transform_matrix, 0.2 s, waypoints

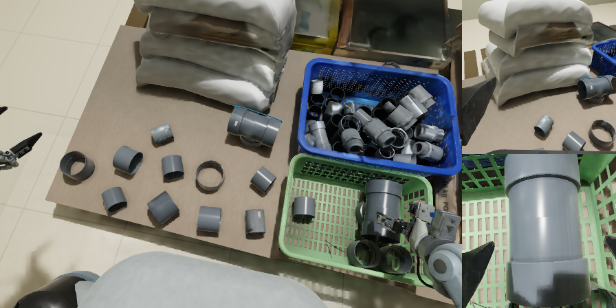R 334 -462 157, 49 -3 -87, -6 -100 0, 101. L 297 447 524, 88 -39 -27, -40 -92 1, 101. Camera 107 -6 1026, 36 7 -93, 18 -98 0
right matrix: 0.867 -0.063 0.495 0.334 -0.054 -0.998 -0.033 -0.462 0.496 0.002 -0.869 0.157; gripper: 0.101
left matrix: 0.254 -0.398 0.881 0.297 -0.100 -0.917 -0.386 0.447 0.962 0.010 -0.273 0.524; gripper: 0.101

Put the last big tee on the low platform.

right matrix: 0.869 -0.061 0.490 0.334 -0.054 -0.998 -0.029 -0.460 0.491 -0.001 -0.871 0.152
